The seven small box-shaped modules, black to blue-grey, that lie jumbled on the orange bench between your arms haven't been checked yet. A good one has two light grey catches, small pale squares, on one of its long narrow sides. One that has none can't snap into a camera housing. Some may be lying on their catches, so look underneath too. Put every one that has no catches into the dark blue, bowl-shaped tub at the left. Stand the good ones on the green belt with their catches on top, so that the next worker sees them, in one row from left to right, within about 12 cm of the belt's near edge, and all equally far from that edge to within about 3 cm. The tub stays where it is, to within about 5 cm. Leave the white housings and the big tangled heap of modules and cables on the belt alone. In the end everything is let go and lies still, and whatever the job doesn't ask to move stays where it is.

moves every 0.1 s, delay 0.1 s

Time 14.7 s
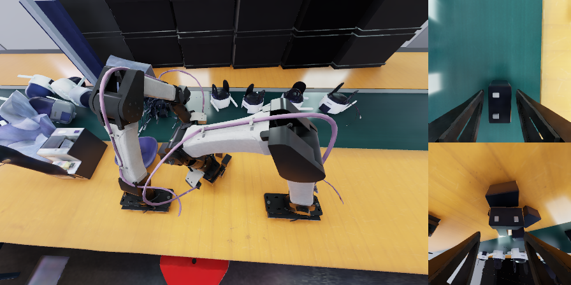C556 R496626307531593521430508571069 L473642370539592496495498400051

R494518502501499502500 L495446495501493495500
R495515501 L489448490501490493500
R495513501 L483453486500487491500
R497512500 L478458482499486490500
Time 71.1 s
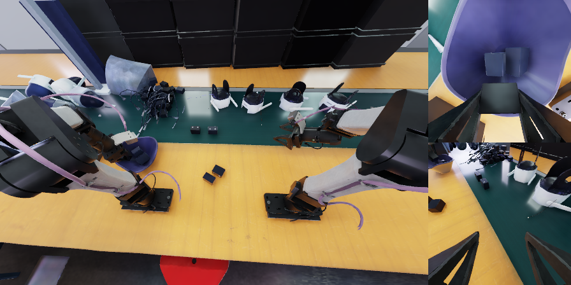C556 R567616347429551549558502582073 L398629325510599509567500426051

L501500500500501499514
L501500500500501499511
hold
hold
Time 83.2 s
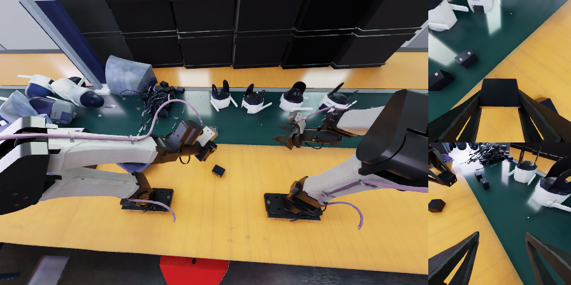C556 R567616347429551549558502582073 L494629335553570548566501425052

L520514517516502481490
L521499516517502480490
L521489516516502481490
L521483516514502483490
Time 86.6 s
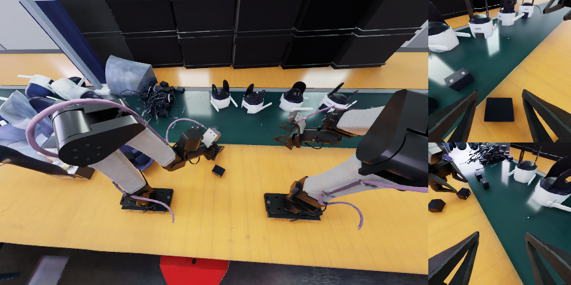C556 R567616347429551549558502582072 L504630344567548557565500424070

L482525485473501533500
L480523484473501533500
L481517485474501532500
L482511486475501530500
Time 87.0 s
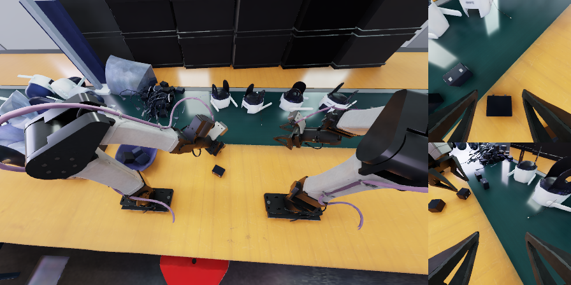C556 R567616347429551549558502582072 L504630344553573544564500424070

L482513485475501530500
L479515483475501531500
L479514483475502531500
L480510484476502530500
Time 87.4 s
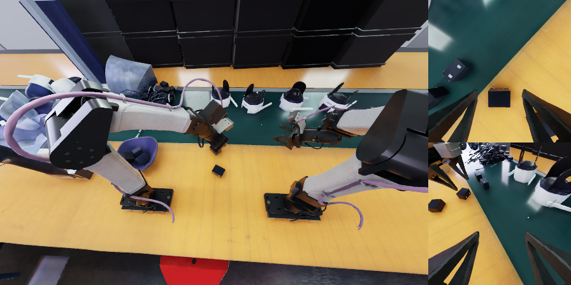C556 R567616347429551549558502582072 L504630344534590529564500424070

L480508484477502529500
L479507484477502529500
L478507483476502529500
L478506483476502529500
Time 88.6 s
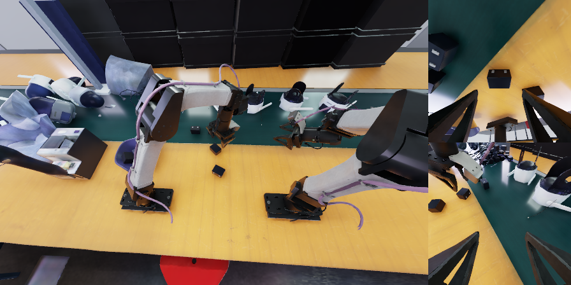C556 R567616347429551549558502582072 L501631341485598488564500423070

L490500493495501505500
L493501495497501504500
L496502497498501503500
L498501499
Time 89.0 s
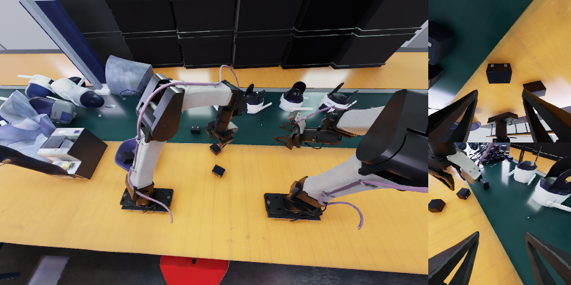C556 R567616347429551549558502582072 L498631339481597485563500422070

hold
hold
hold
hold
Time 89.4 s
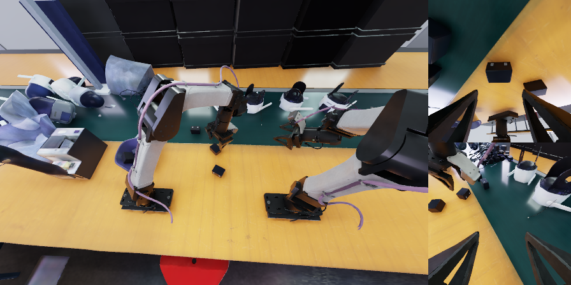C556 R567616347429551549558502582072 L498631339480597484563500422070

L500508501499499502500
L499515500497499504500
L498522500495499506500
L497525499494499508500
L498523499494499507500
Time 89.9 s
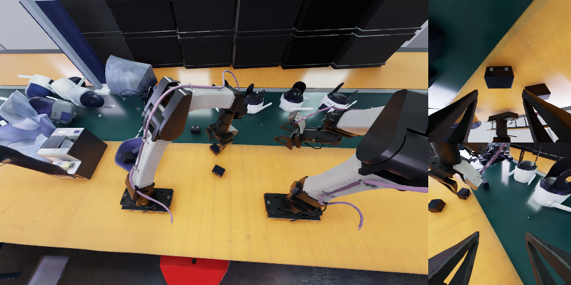C556 R567616347429551549558502582072 L498636339476595481563500422070

L497520499494499507500
L497515498495499506500
L497511498496499505500
L496505497497499504500
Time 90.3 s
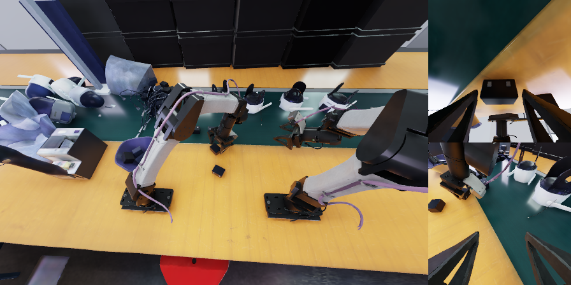C556 R567616347429551549558502582072 L498643339470592476563500422070

L496501498498499503500
L496499498
L497499498
L497500498
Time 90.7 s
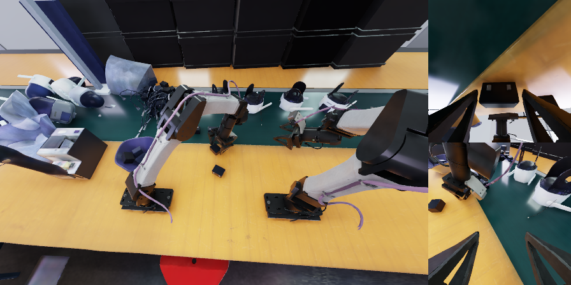C556 R567616347429551549558502582072 L498644339468591474563500422070

L497500498
L497500498500499501472
L498500499500499501472
L498500499500499500484
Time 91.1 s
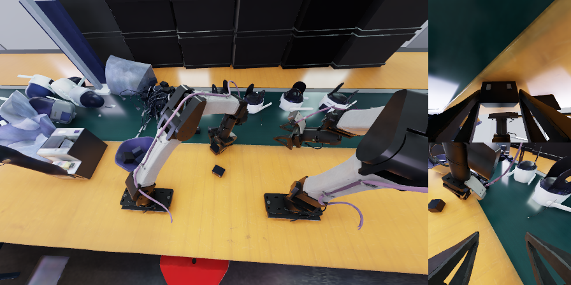C556 R567616347429551549558502582072 L498644339468591474563500422055

L499500499500499500492
L499500499500500500492
L499500499500500500492
L499493499
L499486499
L499471500
L500456500
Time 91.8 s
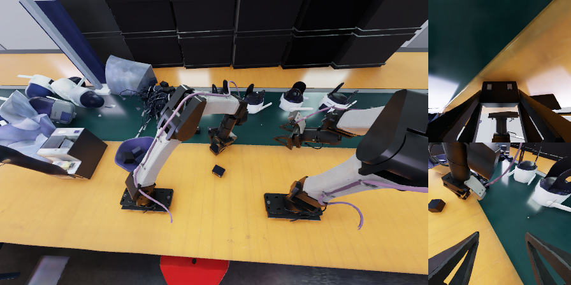C556 R567616347429551549558502582072 L497643338467590473563500422052

L502459502
L502467502
L500477500
L501483501
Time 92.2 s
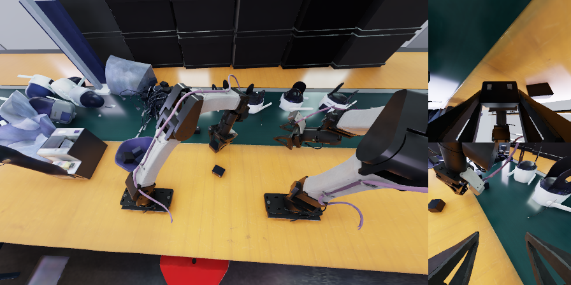C556 R567616347429551549558502582072 L497637338466590472563500422052

L502485502502500498490
L503486503502500497490
L502488502
L499493500
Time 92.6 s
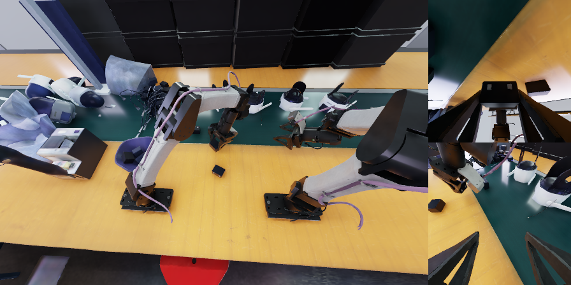C556 R567616347429551549558502582072 L498634339467591474563500422052

L498498498
L497501498
L497501498
L497501498
L497501498
L498501497
L498501497
L498501497
L498501497
L498501497
L502499503503496497490
L506497508507493492490
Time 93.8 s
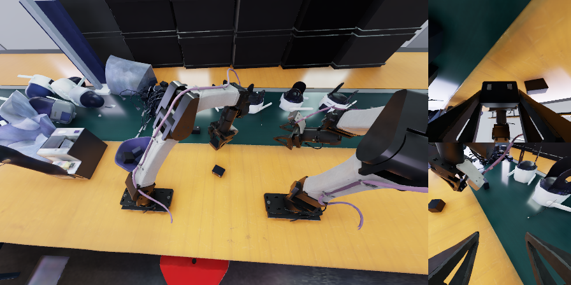C556 R567616347429551549558502582072 L498632339468591475563500422052

L511495514513490486490
L520493523519487480490
L530494531524486476490
L536497535526485474490
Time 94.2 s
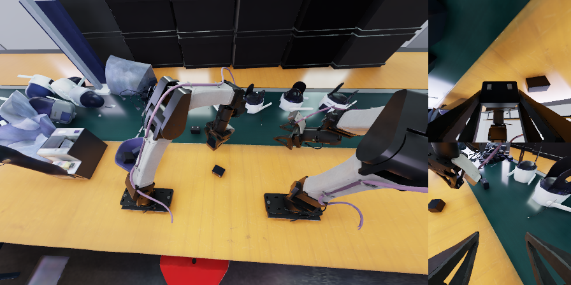C556 R567616347429551549558502582072 L495630338473594477569502427052

L538500537527485474490
L538499538528485474490
L540496541530485474490
L541493543531485475490
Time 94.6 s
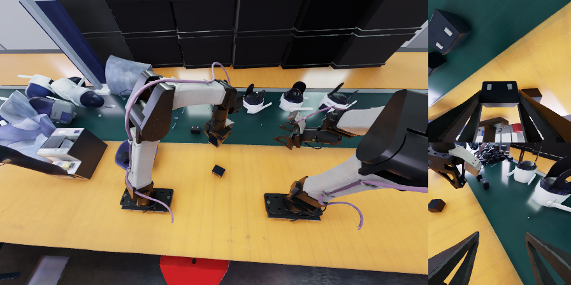C556 R567616347429551549558502582072 L498630342490599491578503437052

L542491545533485475490
L541490546534485476490
L541488545534486477490
L543485546535486477490
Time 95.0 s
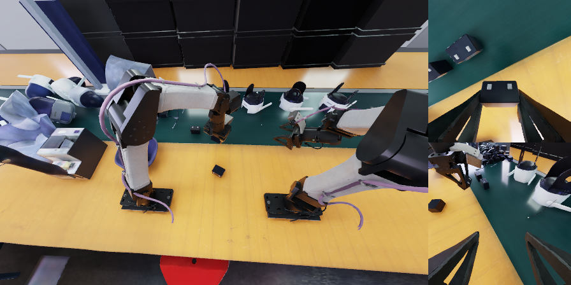C556 R567616347429551549558502582072 L501631348502599511586504449052

L543482547536485477490
L542480547537485477490
L541478547538485478490
L541476547538485478490
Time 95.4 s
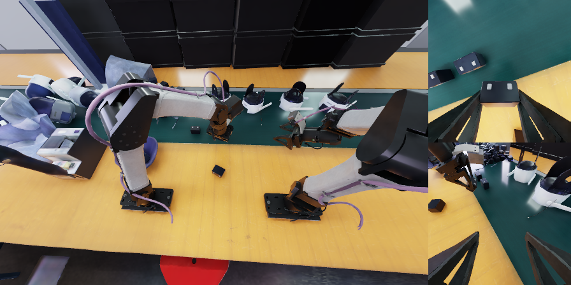C556 R567616347429551549558502582072 L506633353507594534591508459052

L540475547539484478490
L539476546539484479490
L535482543539484480490
L531489539538484482490
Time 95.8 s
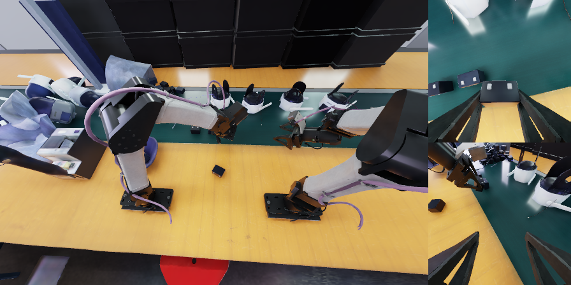C556 R567616347429551549558502582072 L511631361510581558595509471052

L525496532537484483490
L522496528538484483490
L520495524533487483490
L519493521527489483490
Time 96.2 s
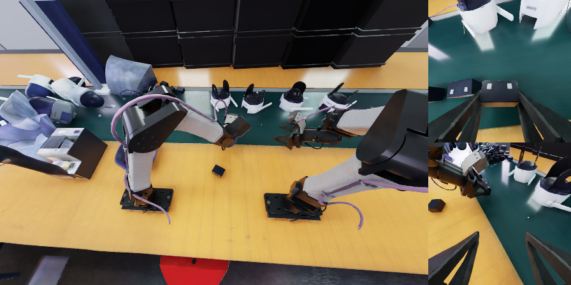C556 R567616347429551549558502582072 L514638365505563577598513483052

L517490519521492483490
L516488516518493484490
L515490513515495485490
L514493510513496487490
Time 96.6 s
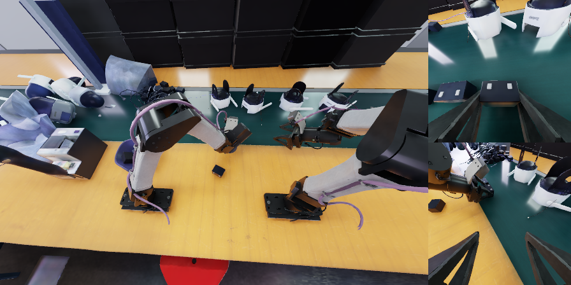C556 R567616347429551549558502582072 L514640368503554584599512490052

L513495509512496488490
L513496508512496488490
L513497508512497488490
L512497507510497489490
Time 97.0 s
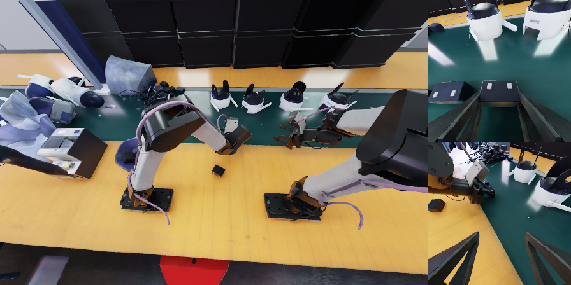C556 R567616347429551549558502582072 L515641369502550587599510492052

L511496506508498490490
L510496504507499491490
L510496504507499491490
L510496504507499491490
L510496504507499491490
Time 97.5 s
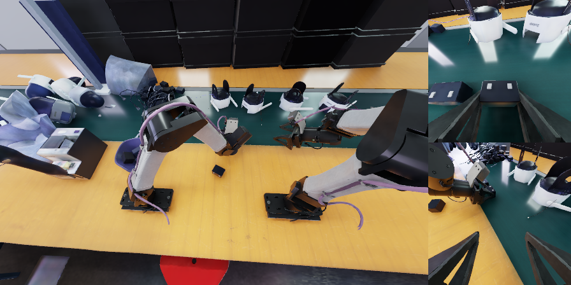C556 R567616347429551549558502582072 L516641370502547588599508493052

L510496504506499492490
L509496503504500493490
L508495503503500493490
L507495503502501494490
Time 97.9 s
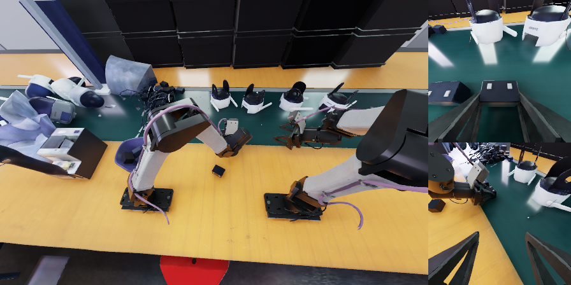C556 R567616347429551549558502582072 L516641370502544590600506495052

L506495502502501495490
L505495502502501496490
L505495502501500497490
L504495502
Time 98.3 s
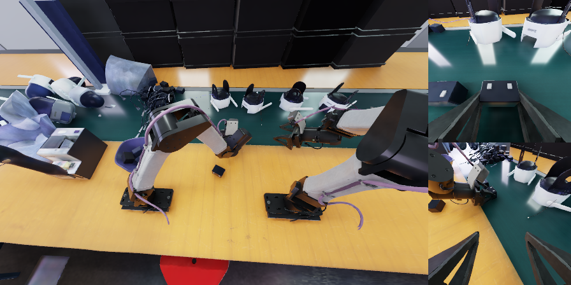C556 R567616347429551549558502582072 L517642370503543590600503495052

L503495502
L503495502
L502495502
L503495502
L502495501
L501496501
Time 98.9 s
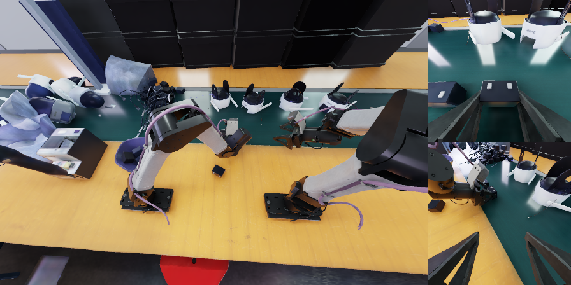C556 R567616347429551549558502582072 L518641371504543590600502495052

L500498500
hold
hold
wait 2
L499498500
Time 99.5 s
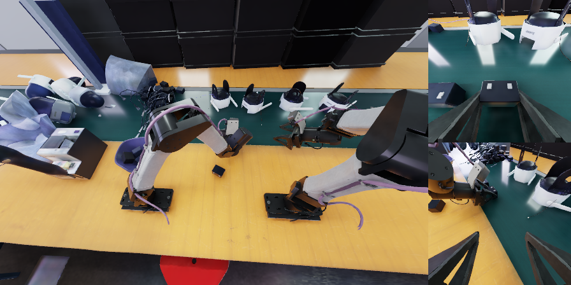C556 R567616347429551549558502582072 L518641371504543590600502495052

L499498500
L499498500
L500498500
L500498500
R492500495498496497500 L500498500501500500522
R484499491496491493500 L499498501501500500522
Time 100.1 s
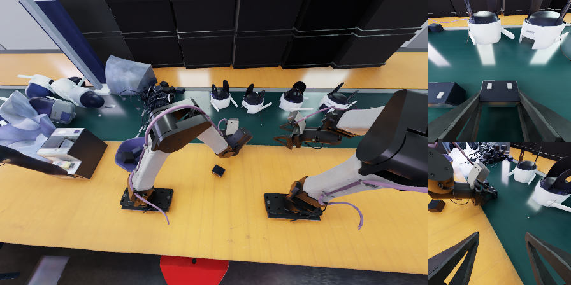C556 R567616347429551549558502582072 L518641371504543590600502495054

R477499486493486489500 L499485495501500500516
R475498484493482485500 L499473489
R480499485494483484500 L496461486500502500500
R483502484494485484500 L491458484498504501500
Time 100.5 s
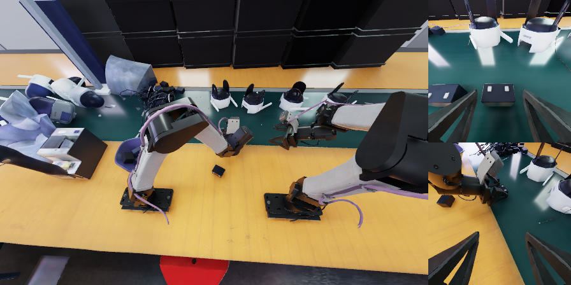C556 R559616344428559536545502589072 L519635369505541591600500494072

R486503484494487485500 L485463485497505503500
R487503486495488486500 L475475487494508505500
R488502488496488486500 L467484489493512506500
R488501489497488486500 L462490489492515507500
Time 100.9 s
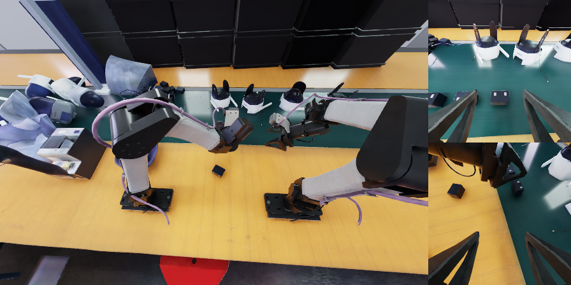C556 R553617339431569521531502595072 L516619365510540591599497490072

R493500492498492489500 L473497494493513506500
R494500492498492489500 L476497494493514505500
R493501492498492488500 L475500492493516505500
R489500491498489487500 L463500489492518506500
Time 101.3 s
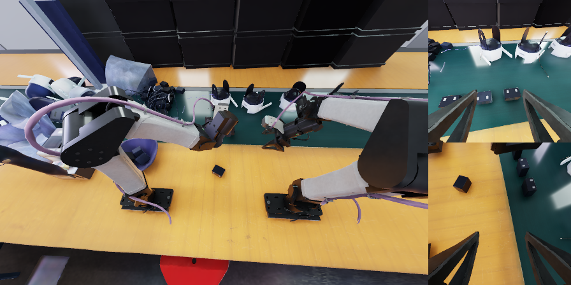C556 R549618336436576512521502598072 L505613364518544588598498481072

R492499493499492489500 L474500492494515504500
R494499494499493489500 L477499491494516504500
R493500493500493488500 L476503489493518505500
R489500492500491487500 L465505486492519506500
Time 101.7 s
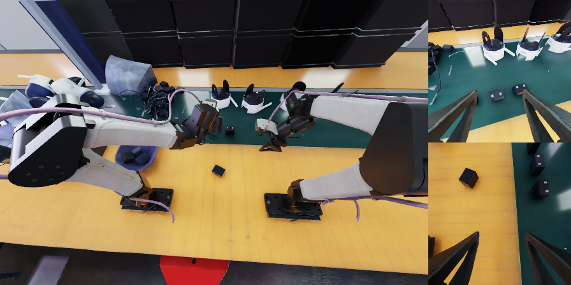C556 R544618334443582504509501600072 L494609363526547584596499471072

R493499494500494489500 L474504489493516505500
R495499496501494489500 L478505486493518505500
R494500495501493488500 L477510485492520506500
R490500494501491487500 L466509483491520506500
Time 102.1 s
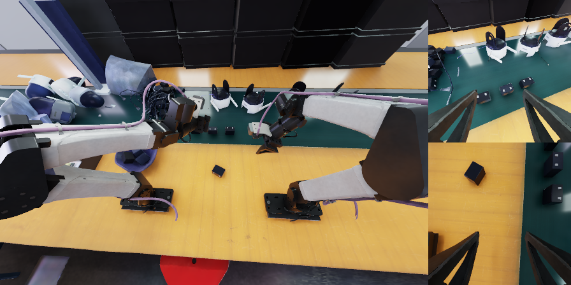C556 R540619331451587498499501600072 L483605362533550580593499462072

R493499496501494490500 L477509485493517505500
R495500497502495489500 L481509482493520504500
R494502495502494488500 L479512480491522505500
R490502494502491487500 L468510480491522504500
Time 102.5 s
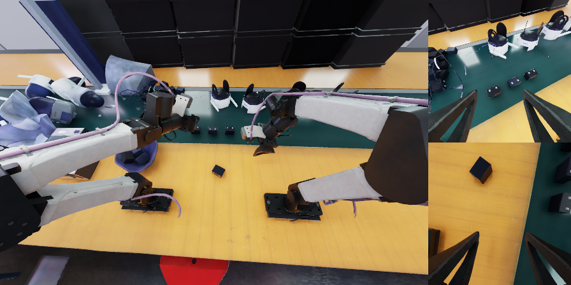C556 R536620328459591495489501599072 L471603360539554575588501453072

R493500497502493489500 L480507482493519503500
R495501498502494489500 L486504480493522502500
R494503497502494488500 L485500482494523501500
R490504494503491487500 L473494484495523501500
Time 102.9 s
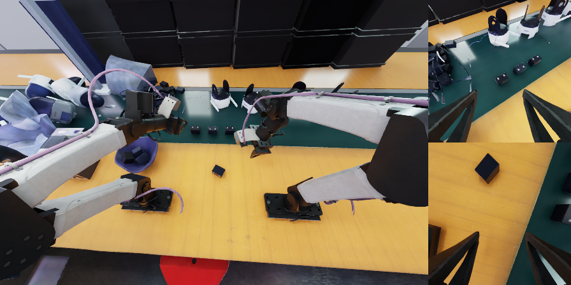C556 R531620326468594493478500598072 L459605357543561567583502445072

R493503497503494489500 L484496485497520500500
R494503498503494489500 L487498482496523499500
R494503498504494488500 L485501480495524498500
R490503497505492487500 L473498482495523498500
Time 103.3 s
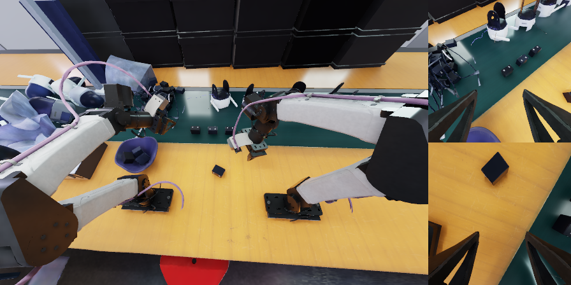C556 R527621323477597492468500595072 L448603356547565560577503436072

R493502498504494490500 L485497483497520497500
R494502499505494490500 L488497480498522497500
R494503499505494489500 L485497479498522496500
R490503497506491487500 L474496481497521496500
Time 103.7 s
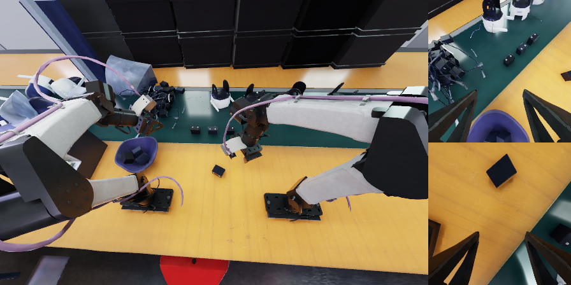C556 R523622320486599494459500591072 L437603353551570550568503427072

R492502499505493490500 L485496484498518495500
R491503498507492488500 L502496485500515493500
R488504497509489486500 L513496487501510492500
R482505494512485484500 L514495491501506491500
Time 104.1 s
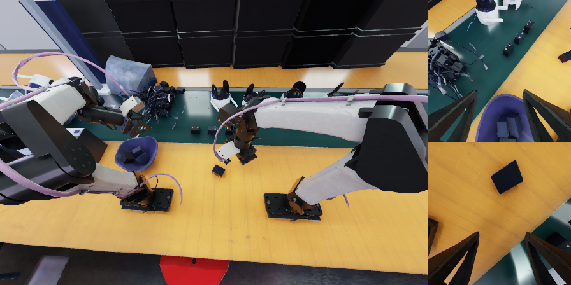C556 R519624318496600497448500586072 L428603350554573542558503419072

R479505493513484484500 L512495496501504491500
R482504495515485484500 L511495497500503491500
R482504497516485485500 L511495497500502491500
R483504498516486486500 L509496498500501492500
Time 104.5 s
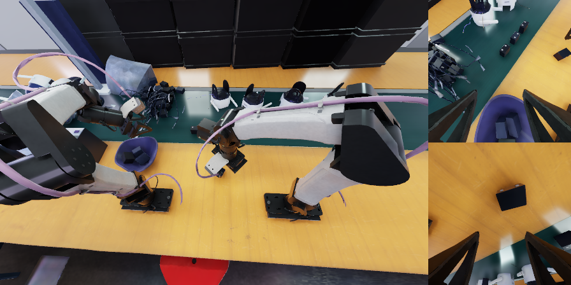C556 R510626312508599508432500573072 L429603349557572540555503416072

R486503499515487488500 L506496500500501494500
R489502502514490489500 L504498500500500496500
R492501503512492491500
R493500504511494493500
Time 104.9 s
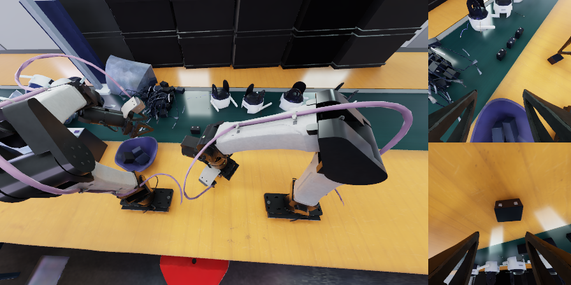C556 R504629309516597520421500562072 L431602348562569539554499416072

R495499504510495494500
R495499503509495494500
R495500503509495494500
R495500503508495495500
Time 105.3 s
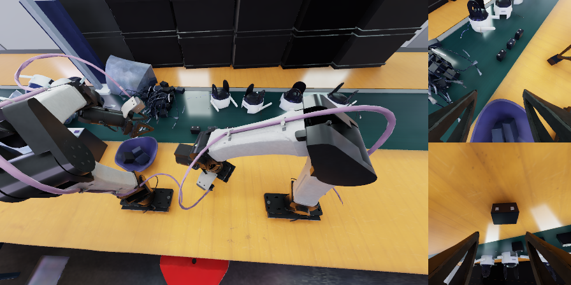C556 R501629308518595527417499556072 L432602348562568539554499416072

R496500503508496495500
R498499504506497496500
R499498505505498497500
R501498506505499497500
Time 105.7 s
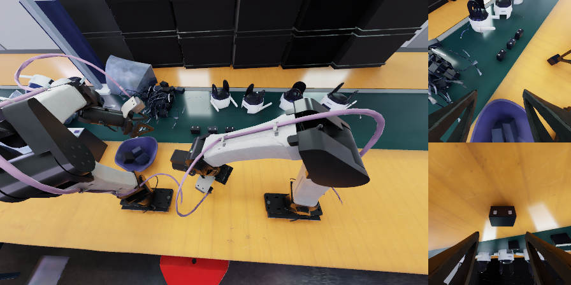C556 R500630307519593531415499553072 L432602348562568539554499416072

R501498505504500497500
R501498505504500497500
R501498505504500497500
R502499504503500498500
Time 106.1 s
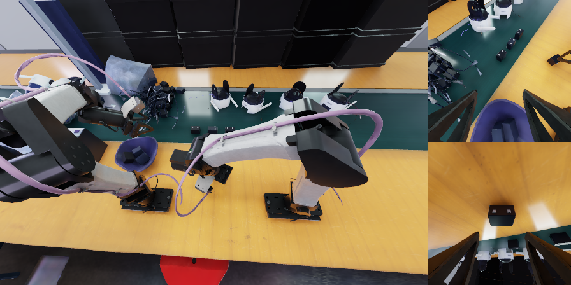C556 R499630308519593533415499553072 L432602348562568539554499416072

R502499502
hold
hold
hold
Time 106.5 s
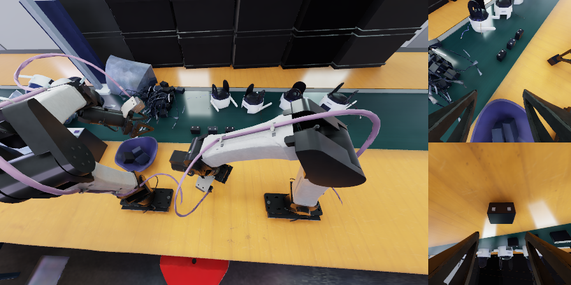C556 R500629309521591535415499553072 L432601349562568539554499416072

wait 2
R500508500
R500515501500499500500
R500523501
R501529501
R500528501501499500500
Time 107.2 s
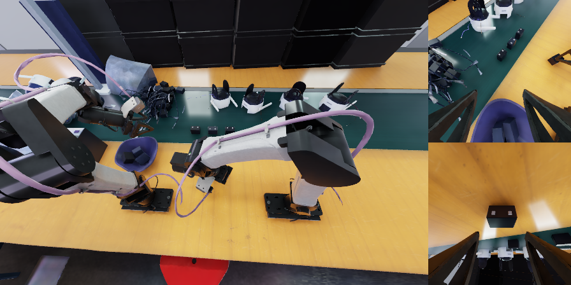C556 R500633309522591535415500553072 L431602349562568539554500416072

R498526501
R497521501
R498518501
R499512501
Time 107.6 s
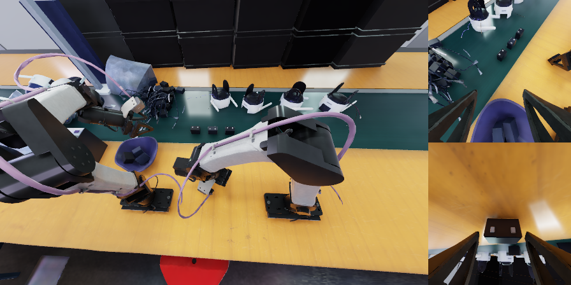C556 R500640309523591535415501552072 L431602349561568539554500416072

R499508501
R500506500
R501505500
R502505500
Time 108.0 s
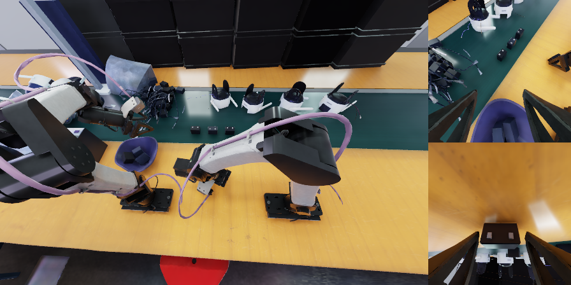C556 R500641309521591536415499552072 L431602349561568539554500416072

R503505499
R503504499500499500470
R501502500500499500470
R500501500500500500484
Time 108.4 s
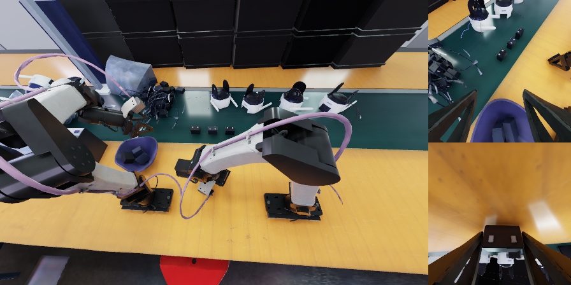C556 R500643309521591536415500552055 L431602349562568539554500416072

R499500500500500500491
R499500500500500500491
R499500500500500500491
R499493500
R499485500
R499470500
R499456500
